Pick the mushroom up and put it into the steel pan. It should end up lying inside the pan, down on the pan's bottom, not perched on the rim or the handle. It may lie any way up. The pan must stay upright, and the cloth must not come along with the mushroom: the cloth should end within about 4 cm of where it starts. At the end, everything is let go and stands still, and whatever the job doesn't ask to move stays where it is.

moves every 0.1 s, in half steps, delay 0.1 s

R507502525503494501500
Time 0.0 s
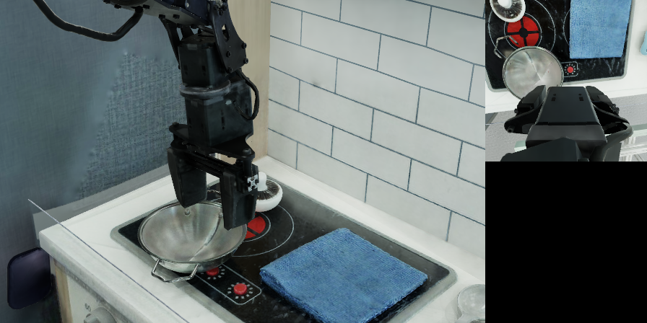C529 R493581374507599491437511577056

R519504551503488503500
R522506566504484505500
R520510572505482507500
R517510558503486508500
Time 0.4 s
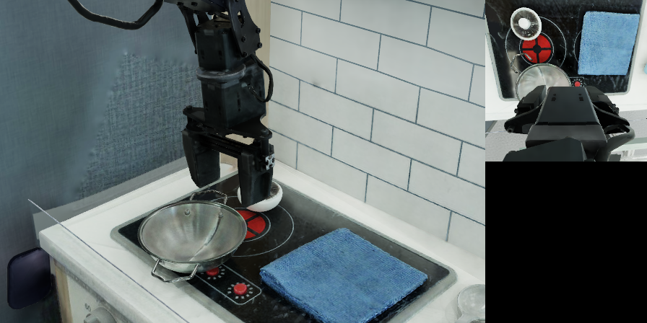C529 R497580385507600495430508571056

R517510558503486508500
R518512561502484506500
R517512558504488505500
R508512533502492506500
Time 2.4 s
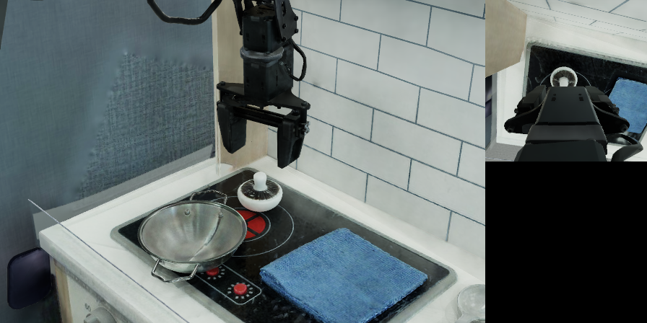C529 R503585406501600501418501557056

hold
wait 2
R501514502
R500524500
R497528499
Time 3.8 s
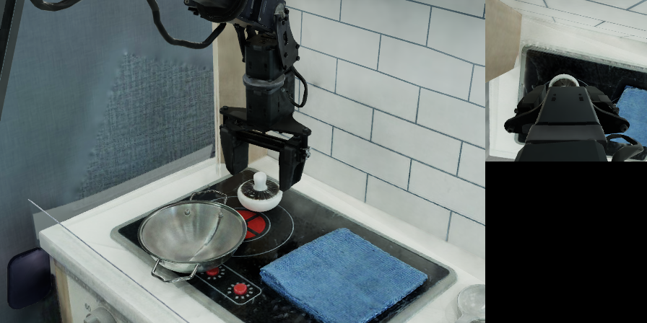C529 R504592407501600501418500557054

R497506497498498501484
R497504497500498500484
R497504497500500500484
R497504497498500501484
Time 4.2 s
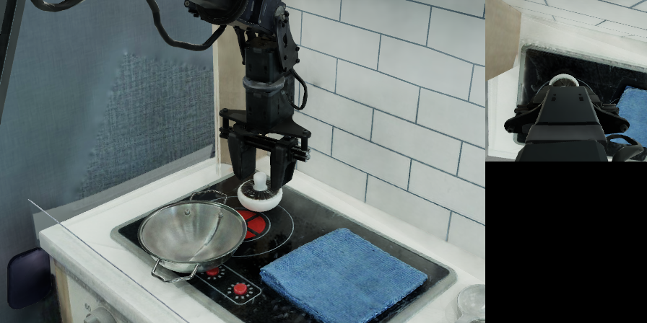C529 R504592406501600501418500557034

R497500499500500500484
R499502498500500500484
R500502500500500500487
R500500500500500500490
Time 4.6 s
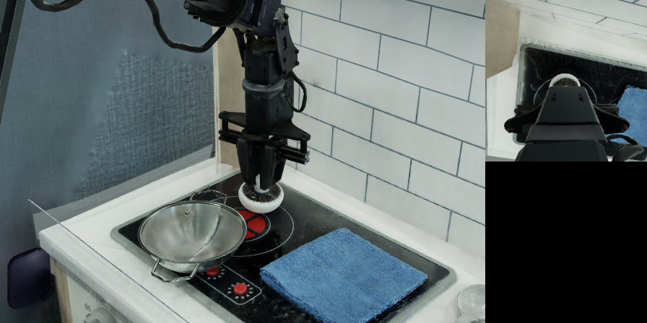C529 R504593406501600501418500557013

R498500501500500500491
R498500501500500500495
R500500500500500500495
R500500500500500500495
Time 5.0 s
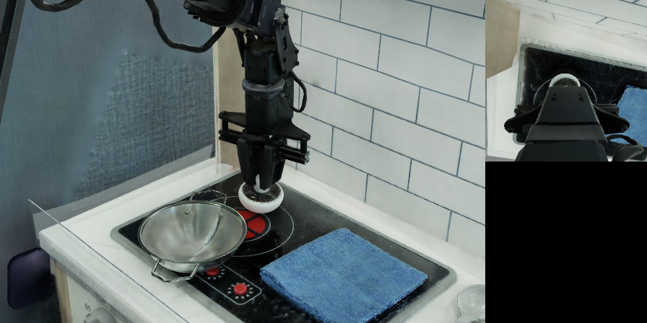C529 R504593406501600501418500557012

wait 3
R500478500
R499454498
R496430495
R495408491
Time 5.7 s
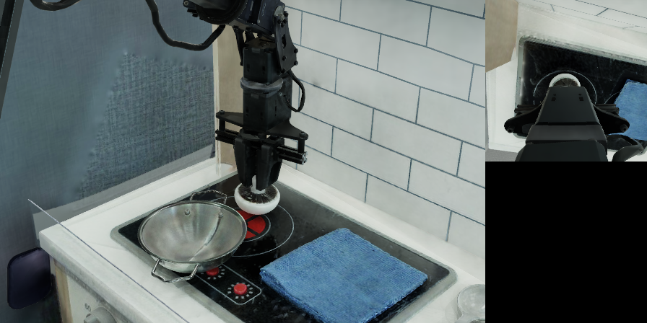C529 R502591404499600497418501557012

R483418476505500496490
R471440462505500496490
R472466463
R470492460
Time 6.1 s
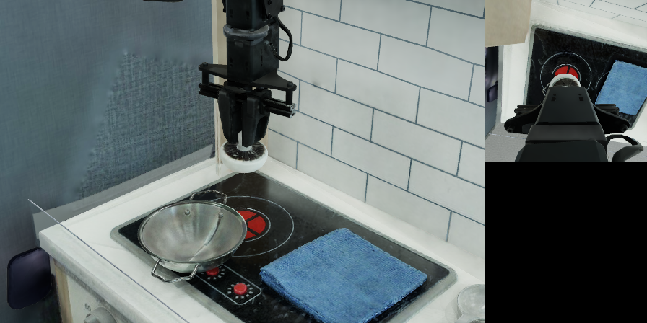C529 R498577399500600499417500556012

R466510455
R468512454
R482504475
R487506481
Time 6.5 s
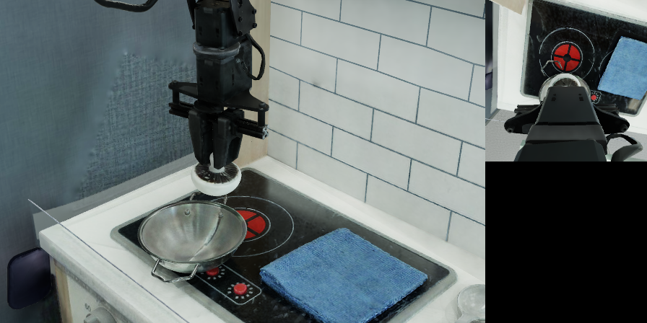C529 R493579391499600499417500556012

R487512481
R486512480
R490508484
R492506490
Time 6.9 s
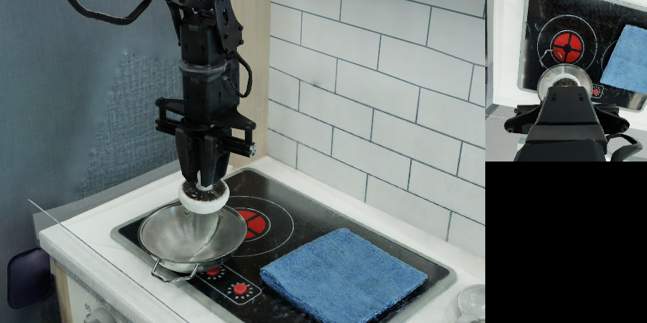C529 R490582387500600499417500556012

R494506489
R491506488
R494504489
R492504490
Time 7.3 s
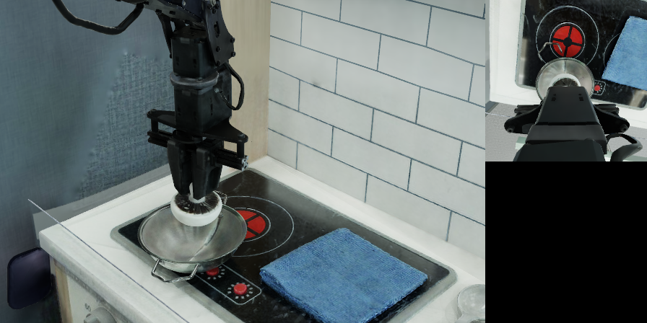C529 R488583385500600499417501556012

R496502495
hold
hold
hold
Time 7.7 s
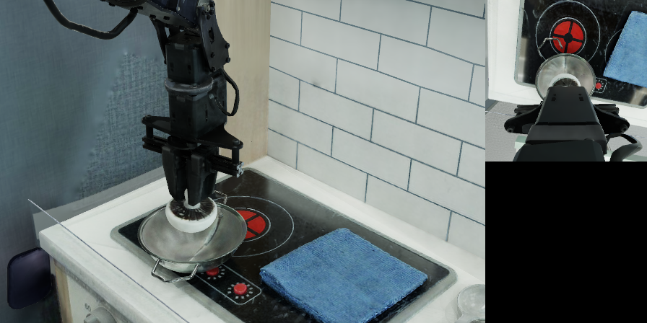C529 R488584384500600499417501556012

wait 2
R500514500
R502528499
R499532496
R499526498
R499526496
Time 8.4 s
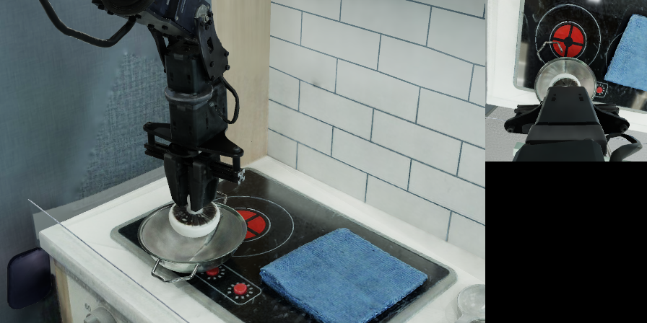C529 R488587385502600502417500556012

R499522496
R499520496
R499520498
R499520498
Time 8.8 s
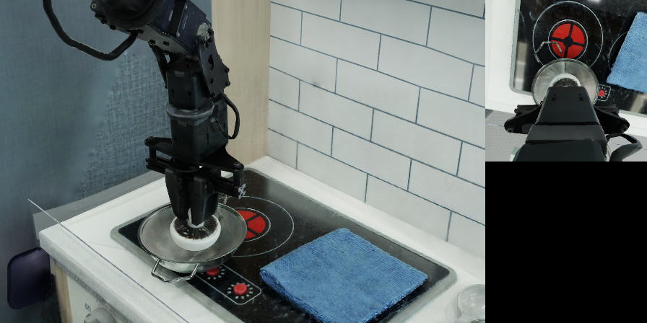C529 R488590385502600502417501556012

R497514499
R499510498
R497506497
R497506497
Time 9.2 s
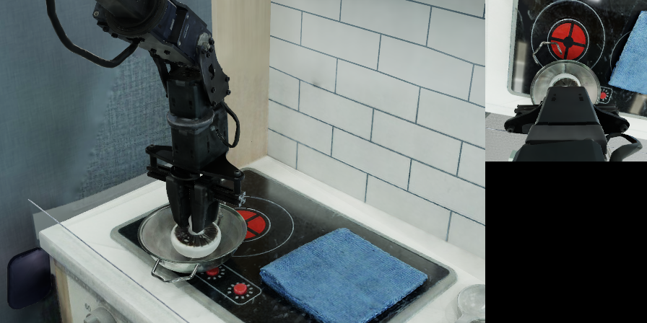C529 R488591385502600501417501556012

R499504498
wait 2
R500502500500500500524
R499502498500500500524
R500502500500500500518
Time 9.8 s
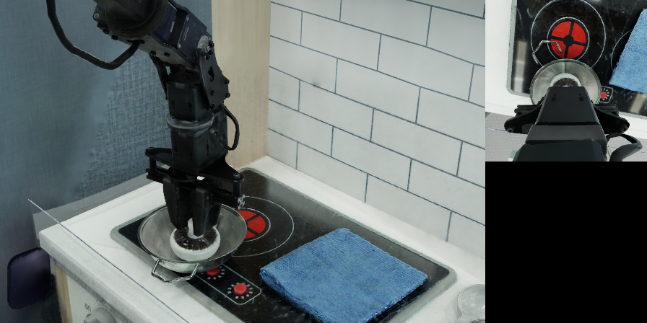C529 R488592385501600501417501556025

hold
hold
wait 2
R500470500
R500440500
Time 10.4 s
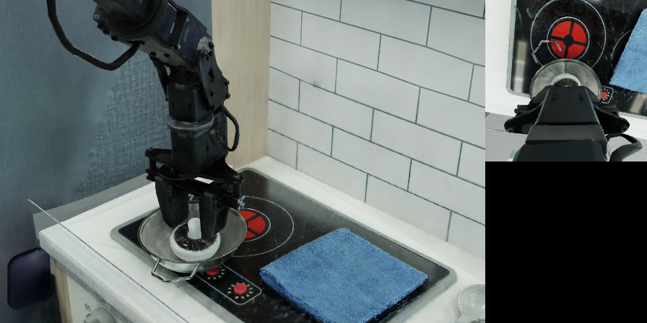C529 R487592384500600499417501556035

R501412502500500500520
R505388509505500496520
R507426508507500495511
R507468506507500495500
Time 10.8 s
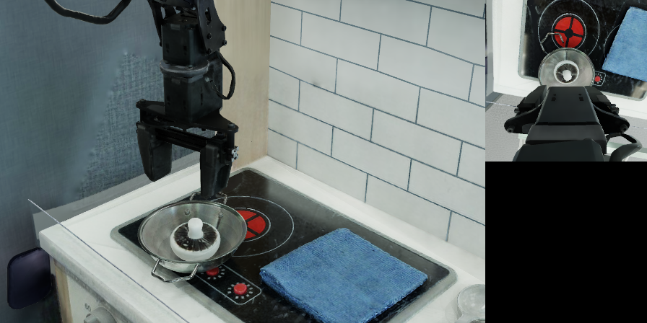C529 R487576384499600499417500556054

R503490501
R504494501
R504496501
R503494503
R503496501
R502496499
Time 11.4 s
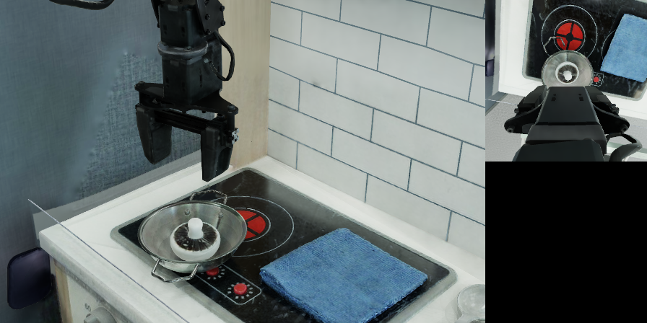C529 R487576384500600500417500556054

hold
hold
hold
hold
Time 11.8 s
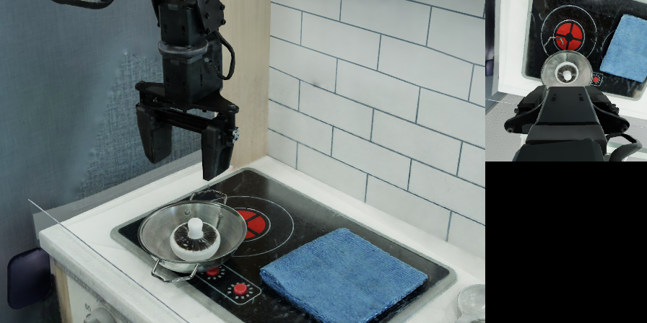C529 R487576384500600500417500556054

hold
hold
hold
hold
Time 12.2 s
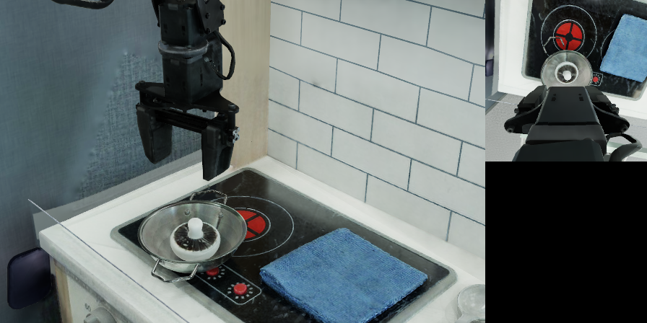C529 R487576384500600499417500556054

hold
hold
hold
hold
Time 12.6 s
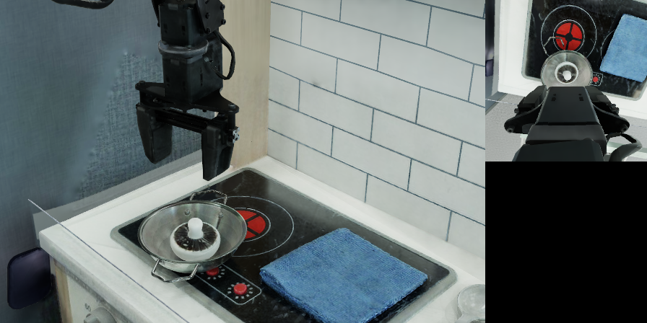C529 R487576384500600500417500556054

hold
hold
hold
hold
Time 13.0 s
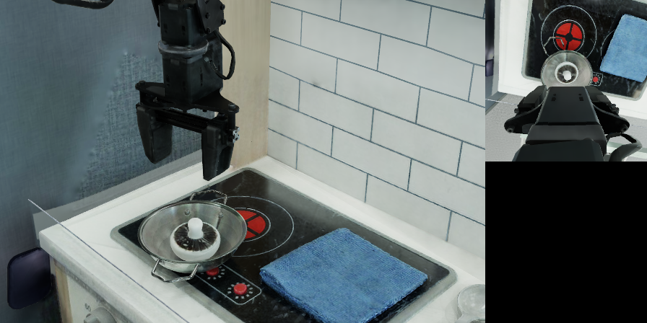C529 R487576384500600500417500556054

done
